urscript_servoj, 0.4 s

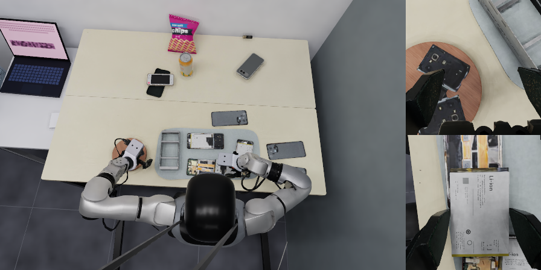R joints -52 -63 57 -36 42 59 30, 199 -69 38, 0 44 -90, 100 -4 -2, 63. L joints -26 114 -65 -17 -83 1 -17, 217 278 61, 51 -27 -81, -44 -90 1, 81. Camera -22 26 1009, 34 1 -94, 7 -100 1
servoj([-0.9151, -1.1052, 0.9966, -0.6340, 0.7386, 1.0275, 0.5263]) # right
rq_move(58) # right
servoj([-0.4594, 1.9887, -1.1410, -0.3003, -1.4476, 0.0099, -0.2970]) # left
rq_move(3) # left

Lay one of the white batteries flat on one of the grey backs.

servoj([-0.7322, -1.4657, 0.9755, -0.5370, 0.6295, 0.5387, 0.7243]) # right
rq_move(97) # right
servoj([-0.5892, 1.8256, -0.9831, -0.4006, -1.3181, 0.3072, -0.2609]) # left
rq_move(0) # left
